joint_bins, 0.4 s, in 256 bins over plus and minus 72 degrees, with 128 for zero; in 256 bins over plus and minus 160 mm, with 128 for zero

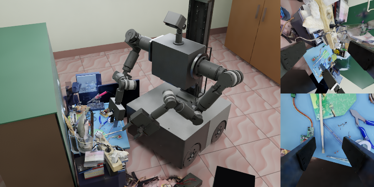R joints 136 -96 28 79 25 -104 -100, 480 -183 71, 22 -7 -97, -30 -96 0, 50. L joints -106 -113 125 -110 4 88 -83, 580 89 222, 55 -50 -67, 50 -45 74, 86. Torso joints 102. Base. Camera 1395 987 1324, -58 -58 -56, -71 71 0

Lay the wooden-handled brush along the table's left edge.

130 123 127 121 128 130 130 148 128 128 128 128 128 128 128 255 128 128 128 128
